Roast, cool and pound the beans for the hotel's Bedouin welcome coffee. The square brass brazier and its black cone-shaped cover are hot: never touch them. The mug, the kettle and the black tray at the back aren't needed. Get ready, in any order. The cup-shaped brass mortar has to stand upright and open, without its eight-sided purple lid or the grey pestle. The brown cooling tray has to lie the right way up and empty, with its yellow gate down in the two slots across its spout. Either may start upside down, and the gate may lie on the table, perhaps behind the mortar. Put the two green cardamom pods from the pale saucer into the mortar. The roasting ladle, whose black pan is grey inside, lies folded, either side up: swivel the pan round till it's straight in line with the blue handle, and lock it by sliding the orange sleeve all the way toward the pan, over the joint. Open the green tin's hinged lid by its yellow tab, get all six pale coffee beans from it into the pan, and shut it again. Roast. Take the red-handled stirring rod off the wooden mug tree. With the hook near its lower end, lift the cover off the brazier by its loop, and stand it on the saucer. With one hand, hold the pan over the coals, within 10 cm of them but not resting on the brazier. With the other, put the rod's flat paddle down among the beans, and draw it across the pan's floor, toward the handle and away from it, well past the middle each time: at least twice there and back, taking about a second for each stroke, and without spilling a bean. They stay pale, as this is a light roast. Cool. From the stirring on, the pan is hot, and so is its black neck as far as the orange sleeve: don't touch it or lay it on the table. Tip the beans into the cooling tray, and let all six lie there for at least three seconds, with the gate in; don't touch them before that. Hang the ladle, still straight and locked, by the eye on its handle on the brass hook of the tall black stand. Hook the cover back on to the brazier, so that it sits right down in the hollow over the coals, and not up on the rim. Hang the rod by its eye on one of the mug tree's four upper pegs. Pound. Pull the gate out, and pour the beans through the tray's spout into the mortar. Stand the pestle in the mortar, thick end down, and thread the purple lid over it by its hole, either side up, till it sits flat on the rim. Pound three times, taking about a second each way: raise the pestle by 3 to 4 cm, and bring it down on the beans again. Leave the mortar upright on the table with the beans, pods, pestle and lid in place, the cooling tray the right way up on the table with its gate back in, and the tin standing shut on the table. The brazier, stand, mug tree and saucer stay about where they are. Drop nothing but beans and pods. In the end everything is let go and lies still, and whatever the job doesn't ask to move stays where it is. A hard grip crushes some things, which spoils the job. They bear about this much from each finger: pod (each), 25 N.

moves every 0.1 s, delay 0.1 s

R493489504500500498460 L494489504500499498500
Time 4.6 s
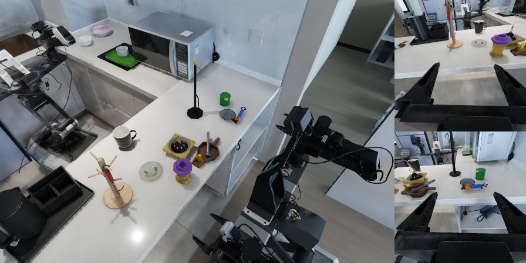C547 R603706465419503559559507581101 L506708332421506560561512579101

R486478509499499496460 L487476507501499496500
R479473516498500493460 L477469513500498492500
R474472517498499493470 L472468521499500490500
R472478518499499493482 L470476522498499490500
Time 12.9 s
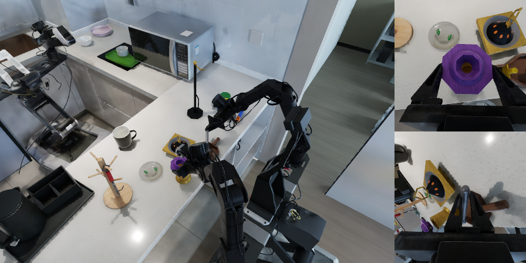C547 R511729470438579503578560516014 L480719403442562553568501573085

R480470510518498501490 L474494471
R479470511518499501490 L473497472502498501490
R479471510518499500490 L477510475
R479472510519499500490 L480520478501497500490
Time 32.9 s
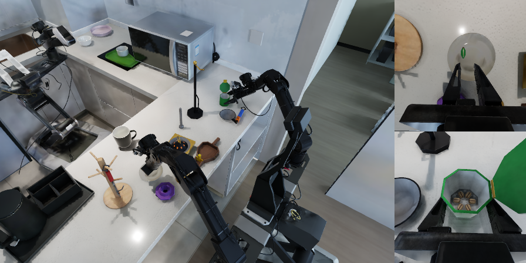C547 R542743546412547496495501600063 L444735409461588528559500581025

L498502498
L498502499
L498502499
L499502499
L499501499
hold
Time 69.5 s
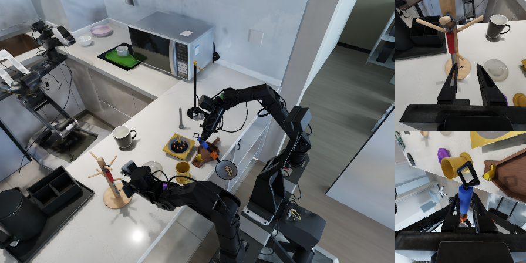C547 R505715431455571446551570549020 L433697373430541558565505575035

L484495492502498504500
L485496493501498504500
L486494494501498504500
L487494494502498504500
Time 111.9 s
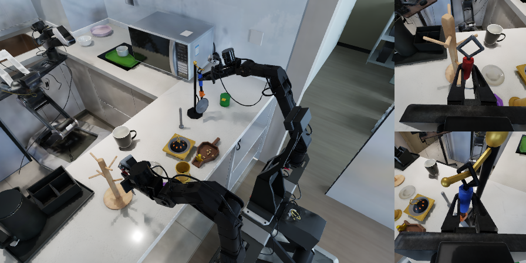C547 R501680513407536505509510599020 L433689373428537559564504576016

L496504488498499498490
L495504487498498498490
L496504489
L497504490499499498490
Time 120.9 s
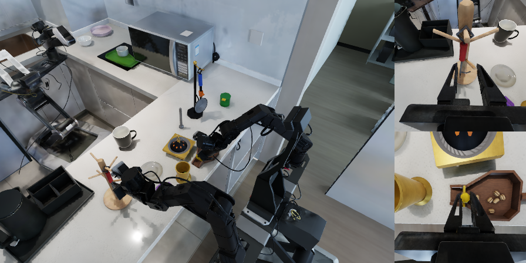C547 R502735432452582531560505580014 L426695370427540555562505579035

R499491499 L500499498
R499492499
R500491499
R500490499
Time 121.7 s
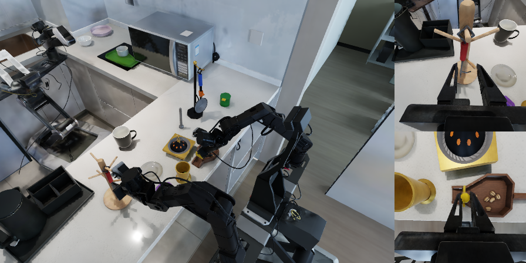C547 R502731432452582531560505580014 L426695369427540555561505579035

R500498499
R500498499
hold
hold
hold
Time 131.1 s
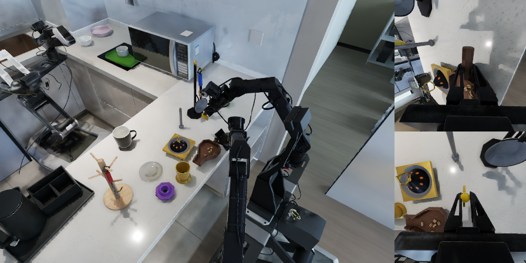C547 R510710479452582531560506580015 L527730452458570557557570456018

L487467482499501503490
L478478487499500503490
L475487492499500502490
L479493495
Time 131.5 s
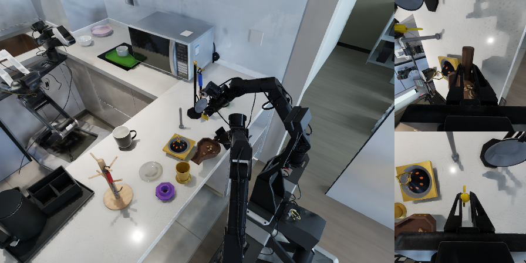C547 R510710479452582531560506580015 L522723447457571556553570452018

L487494497500500501490
L490494498
L492495499500500502490
L491495499
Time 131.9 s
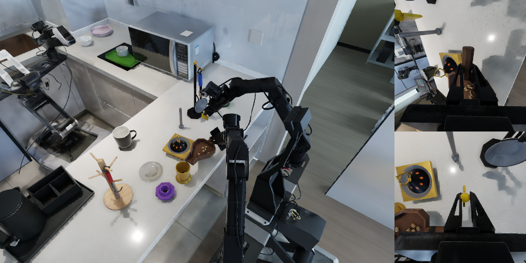C547 R510710479452582531560506580015 L517723445456571555552570451018

L491495499
L492495499
L492495499
L492495499500500501490
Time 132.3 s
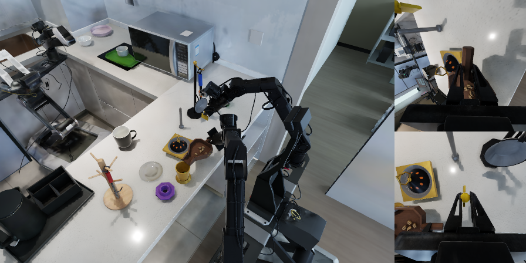C547 R510710479452582531560506580015 L514723445455571554552570451018

L495494500
L499495501
L501496501
L501497501
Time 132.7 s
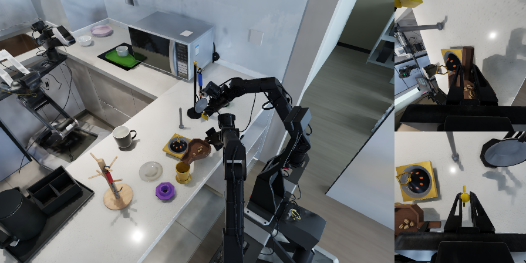C547 R510710479452582531560506580015 L513722445455571554552570451018

L501497500
L501497501
L501497500
L501498500
L500498500
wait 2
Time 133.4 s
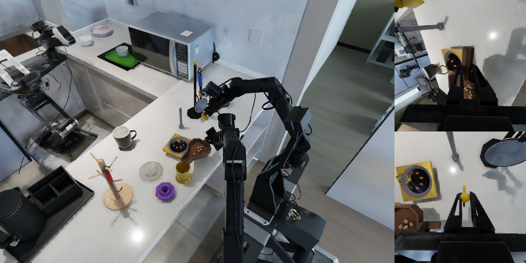C547 R510710479452582531560506580015 L513722445455571554552570451018

hold
L500494499504500497490
L499487498508500494490
L497479497512500492490
L494474496514499491490
L494473495515499490490
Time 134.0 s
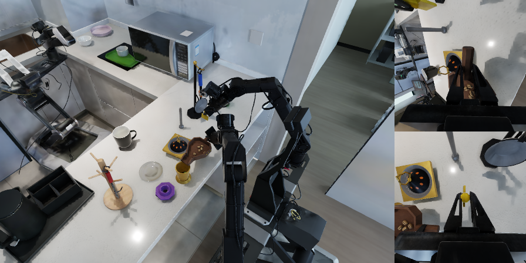C547 R510710479452582531560506580015 L513717444462568563558570460018

L495474494515499490490
L494476493513499491490
L494478493512499491490
L493479493512499491490
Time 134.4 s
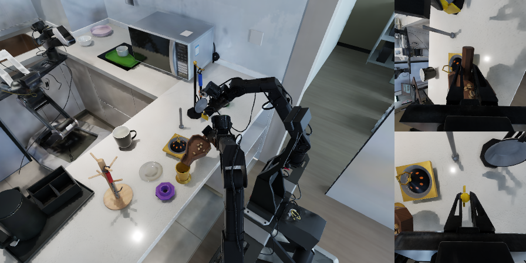C547 R510710479452582531560506580015 L512709442471560574568568472018

L492480492511500492490
L491481490511500493490
L491480490511499492490
L491482490511499492490
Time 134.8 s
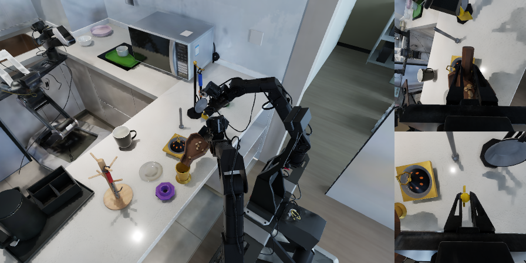C547 R510710479452582531560506580015 L509703439477552582576563481018

L491483490510499493490
L491484490510499494490
L491485489510500493490
L491486489510500493490
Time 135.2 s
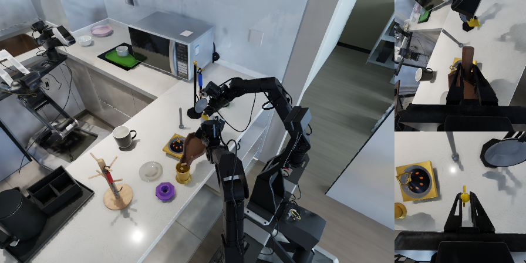C547 R510710479452582531560506580015 L507697436482543589582557489018

L489486488509499494490
L490487488509499494490
L490486488510499493490
L489487487510500493490
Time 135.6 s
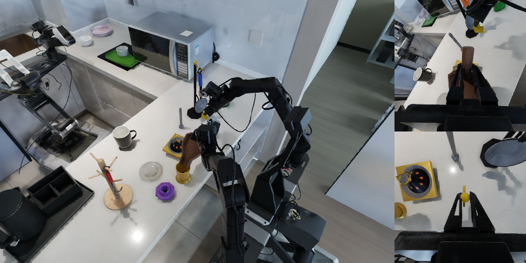C547 R510710479452582531560506580015 L503692431485533593587550497018

L488488487509500493490
L488489487509499494490
L490489488509499494490
L494493492505500497490
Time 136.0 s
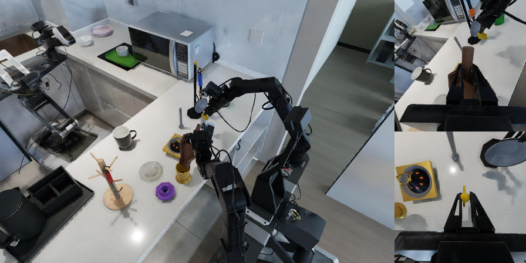C547 R510710479452582531560506580015 L500688427487523597591541502018

L497497497
hold
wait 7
L504506505496500503490
L508511511492500506490
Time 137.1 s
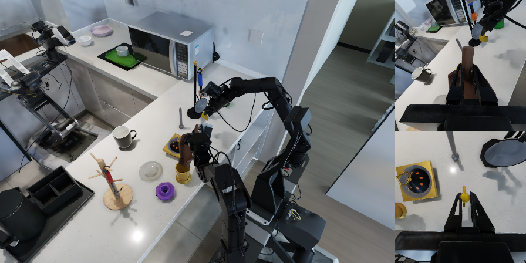C547 R510710479452582531560506580015 L498688426486523596590543503018

L513515517488500509490
L518519521485501510490
L521520522484501510490
L522519522484501510490
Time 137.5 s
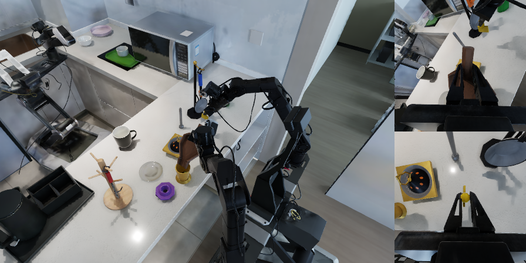C547 R510710479452582531560506580015 L503693432481538591583555495018

L527520519484501510490
L530520518485501510490
L534519514486502510490
L535519512487501509490
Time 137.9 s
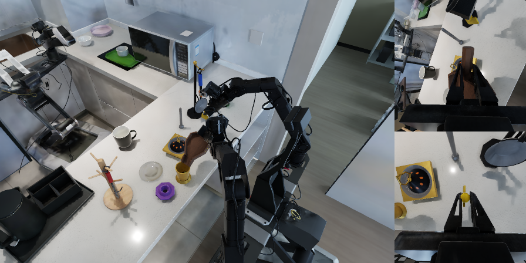C547 R510710479452582531560506580015 L512699438474552582575564483018

L533522511488501507490
L531525513489501507490
L523531514489501507490
L518536516490501507490
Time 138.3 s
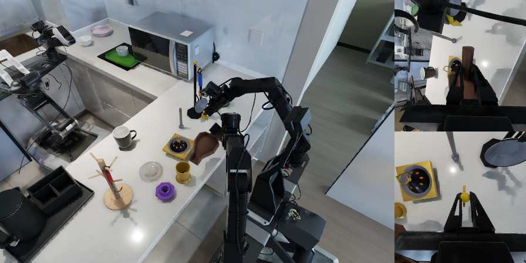C547 R510710479452582531560506580015 L522705442468559574568569474018

L511539517490500506490
L508540517490500505490
L504540517491500505490
L502540517492500505490
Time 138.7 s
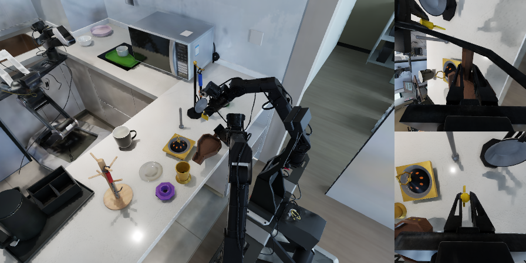C547 R510710479452582531560506580015 L525717449464564568563570467018

L501540516492500505490
L501540516492500505490
L501540516493500505490
L501541516493500505490
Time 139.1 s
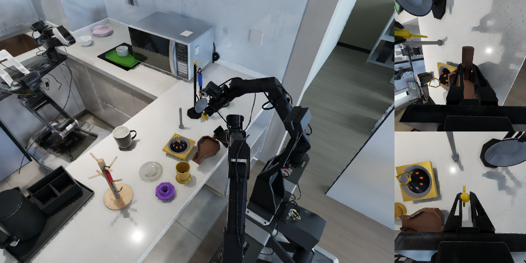C547 R510710479452582531560506580015 L524728455459566563559572462018

L501540510494500503490
L501539506495500502490
L500531501497500502490
L500521500
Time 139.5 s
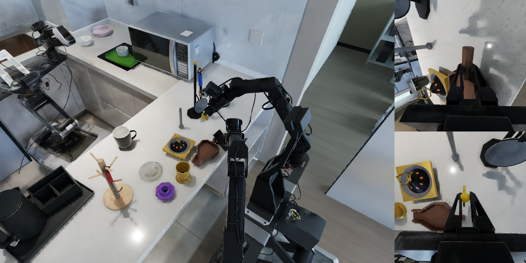C547 R510710479452582531560506580015 L524741459457569559557571459018

L500511499
L500506498
L501504499499500500514
L501503499499500500512
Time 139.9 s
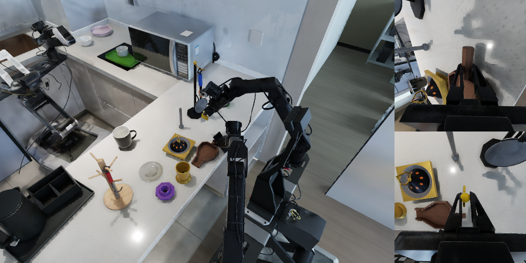C547 R510710479452582531560506580015 L524743459457568559557571459019

L501503499499500500510
L501504498
L501503498
L500502499
L506491491
L513480483
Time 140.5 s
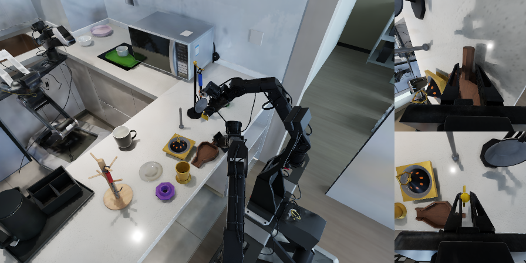C547 R510710479452582531560506580015 L524743458457569558557571458029

L516470477502500497500
L515464476505500494500
L511465474505500493500
L505468472506500492500
